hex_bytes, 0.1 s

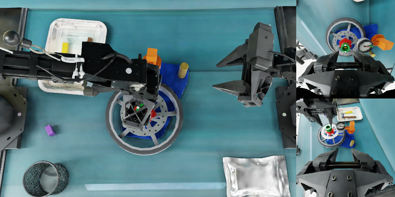R 170 595 232, -73 67 16, 22 0 98, 51. L -17 632 164, 1 100 0, 28 0 96, 49. Camera 775, -1 96 28, 100 1 0

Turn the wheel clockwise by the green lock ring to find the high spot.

800800800800800800428800804830800800800468
